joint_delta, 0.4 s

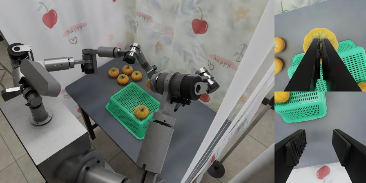R joints 42 85 71 68 45 61 -98, 499 -187 236, 4 21 -98, 99 -15 1, 47. L joints 1 90 -42 -55 -47 90 -49, 572 66 194, 36 -12 -92, -29 -96 1, 3. Camera -75 -477 1065, 45 47 -76, 72 -69 0

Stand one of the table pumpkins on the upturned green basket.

R500500500500500500500499 L504526565373416470605497
